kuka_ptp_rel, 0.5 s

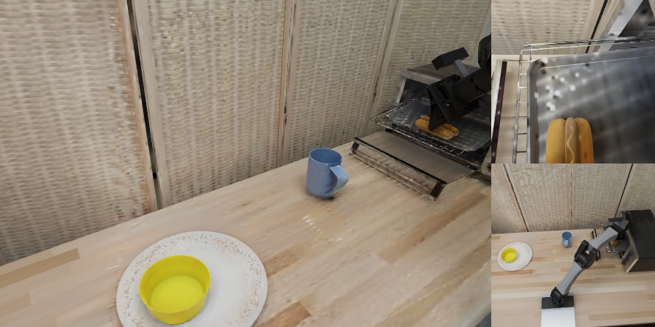R joints -52 135 128 -48 -26 -42, 392 -415 137, 67 -13 -73, -6 -99 12, 65. Camera -2 468 497, 71 -48 -52, -55 -84 2

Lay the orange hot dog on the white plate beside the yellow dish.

PTP_REL {A1 -0.10, A2 0.18, A3 0.29, A4 -0.36, A5 -0.20, A6 -0.36}
GRIP(46.9)
